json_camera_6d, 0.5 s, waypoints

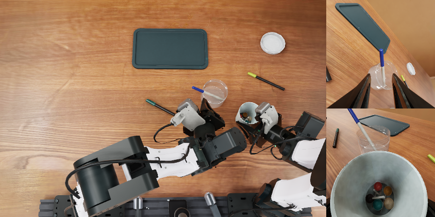R 264 27 879, -60 -47 65, 74 -63 23, 63. L 111 -10 822, -1 -75 66, 68 -49 -54, 34. Camera 881, 0 -32 -95
{"right": {"position": [0.264, 0.027, 0.879], "rotation": [-0.303, -0.615, -0.728, 0.741, -0.632, 0.226], "gripper": 0.063}, "left": {"position": [0.111, -0.010, 0.822], "rotation": [-0.730, -0.447, -0.518, 0.684, -0.489, -0.542], "gripper": 0.034}}

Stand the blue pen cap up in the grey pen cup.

{"right": {"position": [0.264, 0.028, 0.879], "rotation": [-0.298, -0.615, -0.730, 0.745, -0.628, 0.226], "gripper": 0.022}, "left": {"position": [0.119, -0.017, 0.821], "rotation": [-0.784, -0.238, -0.573, 0.591, -0.565, -0.575], "gripper": 0.034}}
